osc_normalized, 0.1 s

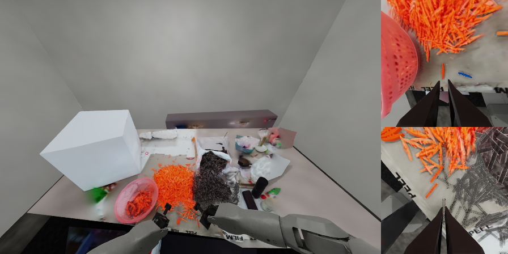R 400 -23 53, 11 16 -98, 78 -62 -1, 5. L 408 295 53, 40 27 -87, -33 -85 -42, 16. Base. Camera 151 61 1015, 83 1 -56, -1 -100 -2

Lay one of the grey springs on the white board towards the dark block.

[0.000, -0.003, 0.000, -0.005, -0.004, -0.002, 1.00, 0.014, 0.018, 0.009, 0.005, -0.009, 0.006, 0.64, 0.000, 0.000, 0.000]
